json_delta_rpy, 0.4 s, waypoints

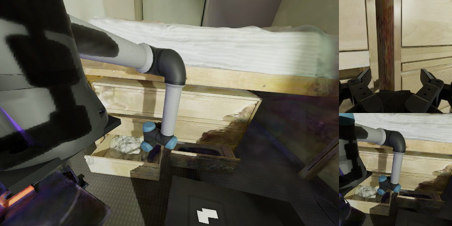R 639 47 -688, 99 -12 6, -12 -99 -2, 85. Camera -62 -218 -172, 82 31 -48, 39 -92 7

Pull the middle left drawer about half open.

{"arm": {"position": {"x": 0.1, "y": 4.7, "z": 5.6}, "rotation": {"roll": -0.4, "pitch": 3.1, "yaw": 1.2}}}
